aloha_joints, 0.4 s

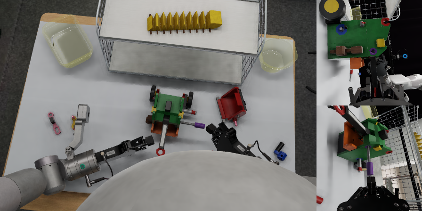R joints 40 45 -113 -83 -11 0 -43, 358 -72 93, 65 70 -29, 46 -5 89, 0. L joints -18 34 82 -48 -113 13 -68, 310 83 87, 43 -90 2, -5 0 100, 19. Camera 96 34 1021, 32 4 -95, 11 -99 0
[-0.311, 0.586, 1.425, -0.841, -1.964, 0.223, -1.189, 0.26, 0.693, 0.785, -1.975, -1.446, -0.192, 0.001, -0.750, 0.00]

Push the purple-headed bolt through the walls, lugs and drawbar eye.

[-0.302, 0.583, 1.405, -0.841, -1.959, 0.229, -1.186, 0.25, 0.696, 0.773, -1.973, -1.432, -0.184, 0.000, -0.740, 0.00]
